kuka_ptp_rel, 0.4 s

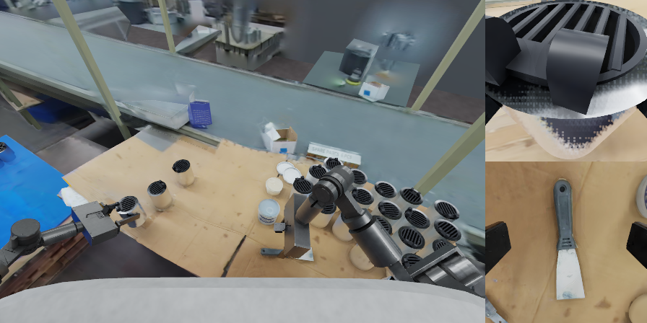R joints 132 -83 -126 -87 39 108 -40, 381 -130 110, 4 20 -98, 99 -12 1, 94. L joints -83 -61 97 -84 -92 38 77, 529 453 56, 65 -59 -48, -67 -74 1, 83. Torso joints 357. Base. Head 0 48. Camera 60 1 875, 67 0 -75, 0 -100 0

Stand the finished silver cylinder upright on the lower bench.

R: PTP_REL {A1 0.34, A2 -1.16, A3 -3.32, A4 5.40, A5 -0.57, A6 -3.06, A7 -4.21}
L: PTP_REL {A1 -4.36, A2 -4.58, A3 -2.95, A4 13.39, A5 -5.11, A6 4.04, A7 13.21}
L: GRIP(69.8)
